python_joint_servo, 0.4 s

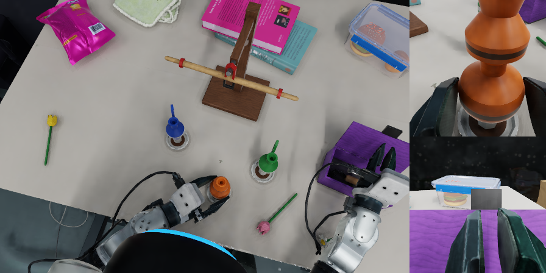R joints -15 -13 -26 4 12 -4 11, 366 -311 134, 97 -20 14, -20 -98 -2, 9. L joints 9 26 -29 -31 -8 13 -11, 224 -5 51, 68 -70 -21, -71 -70 0, 46. Camera 88 -9 693, 36 9 -93, 25 -97 0
right.servo_j([-0.257, -0.222, -0.461, 0.074, 0.204, -0.067, 0.200])
right.gripper.move(0.009)
left.servo_j([0.162, 0.447, -0.514, -0.539, -0.135, 0.225, -0.193])
left.gripper.move(0.046)

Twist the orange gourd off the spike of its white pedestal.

right.servo_j([-0.107, -0.227, -0.395, -0.198, 0.207, -0.015, 0.276])
right.gripper.move(0.033)
left.servo_j([0.165, 0.496, -0.421, -0.734, -0.202, 0.343, -0.216])
left.gripper.move(0.032)
